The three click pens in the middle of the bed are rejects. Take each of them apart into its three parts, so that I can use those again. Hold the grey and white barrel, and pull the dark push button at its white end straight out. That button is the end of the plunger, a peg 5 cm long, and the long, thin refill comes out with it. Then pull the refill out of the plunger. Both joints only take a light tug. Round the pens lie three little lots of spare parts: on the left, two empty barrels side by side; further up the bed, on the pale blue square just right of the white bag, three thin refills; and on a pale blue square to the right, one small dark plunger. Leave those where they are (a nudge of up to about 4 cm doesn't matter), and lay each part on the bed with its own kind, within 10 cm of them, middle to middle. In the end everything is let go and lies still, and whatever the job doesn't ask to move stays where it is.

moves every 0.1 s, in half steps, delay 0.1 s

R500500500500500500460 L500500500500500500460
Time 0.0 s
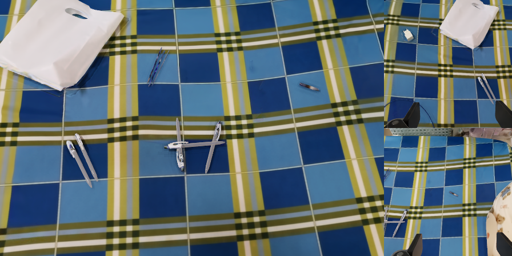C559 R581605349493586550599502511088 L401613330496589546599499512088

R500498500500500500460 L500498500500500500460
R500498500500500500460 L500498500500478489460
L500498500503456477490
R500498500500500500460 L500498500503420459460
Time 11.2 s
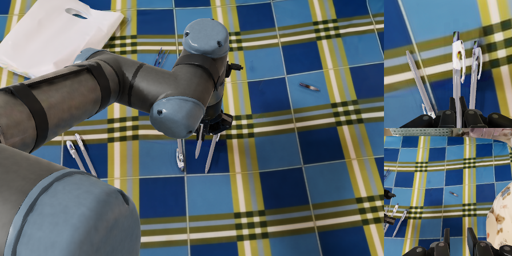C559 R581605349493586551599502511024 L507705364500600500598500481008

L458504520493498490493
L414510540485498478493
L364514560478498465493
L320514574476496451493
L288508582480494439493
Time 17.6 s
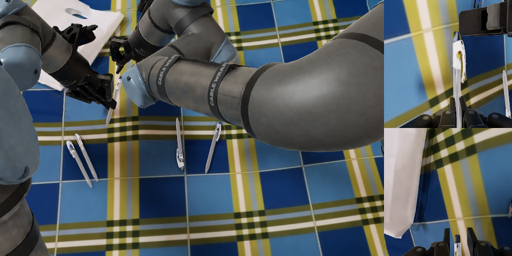C559 R460700405450586506586550489024 L455704383549587494586450489008

R489522503
R493514501500500500476
R496506501500500500476
R499502501500500500476
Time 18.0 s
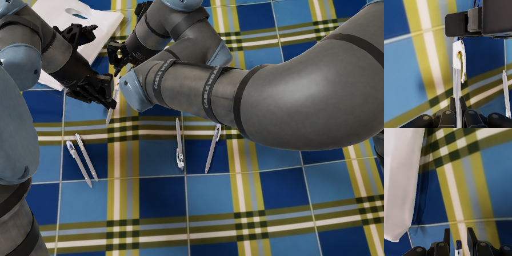C559 R458703405450586506586550489024 L455704383549587494586450489008

hold
R501500501500500500485
R501500501500500500495
R501500504500500500495 L499500496
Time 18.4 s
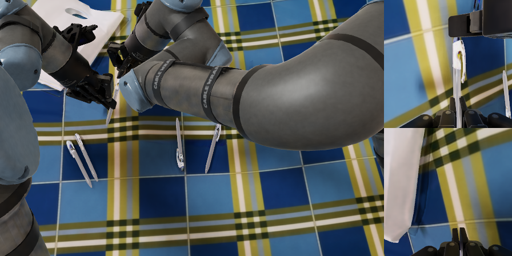C559 R458703406450586506586550489006 L455704383549587494586450489008

R503500509500500500495 L500500492
R504500518 L498500483
R506500527 L498500474
R506500536 L497500465
R506500541 L494500459
R507500545 L493498455
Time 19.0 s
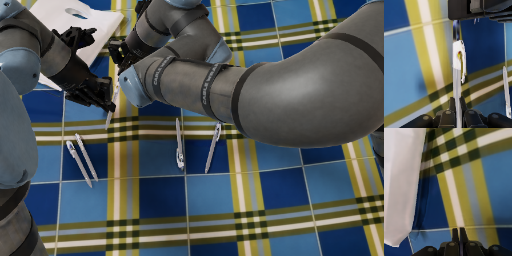C559 R458703409450586506586550489006 L455704380550587494586450489008

R509500547 L493498452
R509500550 L493498452
R509502550 L493498452
R509502550 L493500452
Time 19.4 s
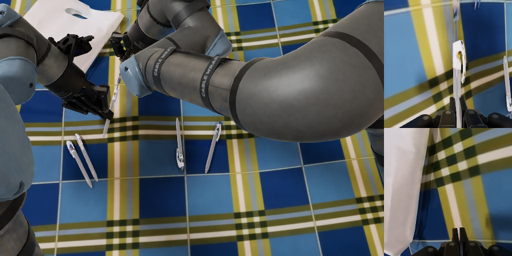C559 R459703415450586507586550489006 L454704374550587494586450489008

R509502550 L493500452
R509500550 L493500452500498503493
R509500550 L494500453500496503493
R513500546 L493504457498484513493
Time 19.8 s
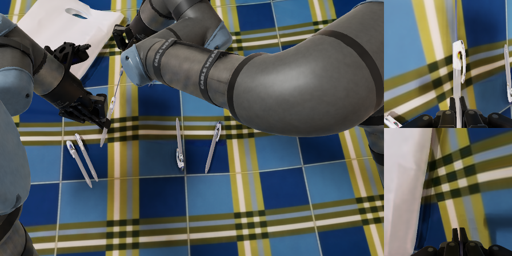C559 R459703420450586507586550489006 L453704368549587494586450489008

R516502543 L494506462495474521493
R526502536500502500495 L492508466493464531493
R533504529500504500495 L494510467493456537493
R539504524500506500495 L494512470493452539493
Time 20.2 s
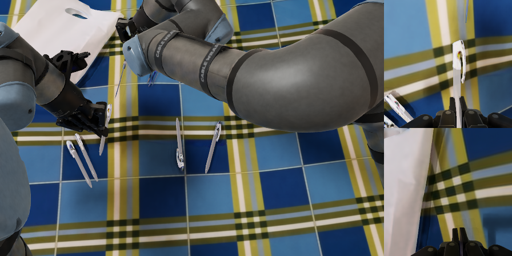C559 R461703425450586507586550489006 L453705364541591497591459500008

R542504521500508500495 L492512471493448542493
R545504518500508500495 L492512471493448542493
R546504517499508499495 L492512471492448544493
R548502518500508500495 L492512471492448544493
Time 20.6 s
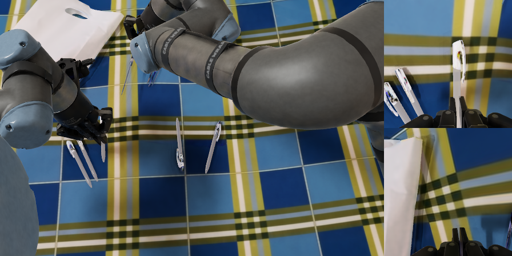C559 R465704427450586508585550486006 L452706361527596500594473519008

R548498518501508499495 L492510471492448544493
R546498520501508499495 L492514474493452539493
R546498520501508499495 L492516477495456535493
R545498518500508500495 L495522483496468525493
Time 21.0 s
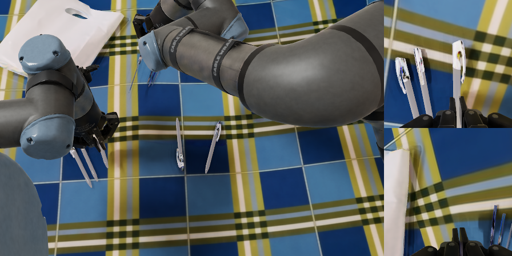C559 R471704430451587510585550483006 L451708357508600501591493541008

R546498517500508500495 L497528489498480518493
R546498517500508500495 L499530493498488510493
R548498518500508500495 L500528497500494506493
R548498518500510500495 L500522497500498503514
